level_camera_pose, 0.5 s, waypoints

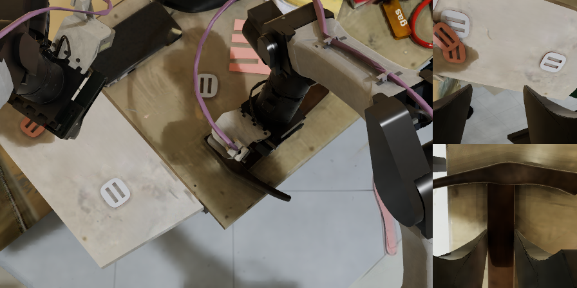R 76 861 312, -30 88 -37, -73 4 68, 29. L -227 766 311, 15 97 20, 82 -1 -57, 58. Camera 882, 0 94 34, 100 0 0
R519715328470588463427504568029 L443691328515597520582499443058

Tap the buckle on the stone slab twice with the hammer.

R510701325449584481468502595000 L443692328515597520582499443058
